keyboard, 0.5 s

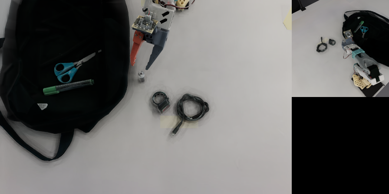R -31 473 179, -26 62 -74, 94 0 -34, 28. Camera 534, -4 98 21, 100 4 0

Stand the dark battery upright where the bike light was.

> d1 r9 w1 i2 l1 x1
